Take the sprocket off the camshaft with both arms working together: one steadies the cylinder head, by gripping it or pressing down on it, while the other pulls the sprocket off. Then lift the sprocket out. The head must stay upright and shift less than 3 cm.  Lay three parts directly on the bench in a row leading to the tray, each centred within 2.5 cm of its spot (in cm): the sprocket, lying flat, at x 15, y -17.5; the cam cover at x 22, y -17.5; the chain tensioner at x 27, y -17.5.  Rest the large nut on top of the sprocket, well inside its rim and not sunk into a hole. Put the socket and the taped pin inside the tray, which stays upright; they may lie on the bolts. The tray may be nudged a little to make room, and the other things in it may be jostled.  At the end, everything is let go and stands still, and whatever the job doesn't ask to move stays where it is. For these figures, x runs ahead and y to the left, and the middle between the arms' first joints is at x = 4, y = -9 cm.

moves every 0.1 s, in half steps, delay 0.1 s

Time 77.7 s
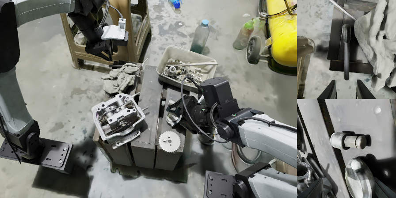C563 R521668324440573532563569463055 L468661374534594493499493400023

R548490463493496488500 L517540499502502504500
R548478465493494483500 L517546493
R547470468494490479500 L516548491500502506500
R547456477495488476500 L513542495501500508500
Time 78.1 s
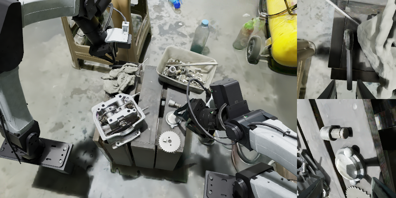C563 R528664320443576531566565462055 L471666373534594493497494400023

R550450480496488474500 L510540498503500507500
R557450476495486472500 L508538499500500506500
R567450475493488468500 L506538498500498506500
R576448473493488468500 L503534497500498506500
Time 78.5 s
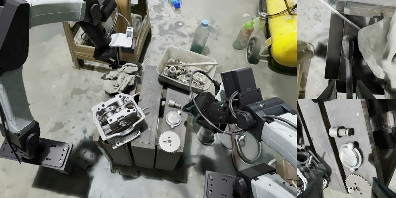C563 R533655320448580529573560466055 L473669373533594494497494400023

R577446473492488471500 L502532495500498506500
R564462472493488477500 L500526496
R558462474494488479500 L498524496
R555464475494490479500 L498522494
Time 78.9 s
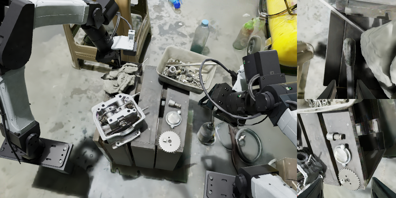C563 R543646320456585528579552467055 L474672373532594494497495400023

R554458484496492480500 L497522493
R544468486498494484500 L497522493
R538476487497496486500 L497520493
R532482489495496489500 L497518493
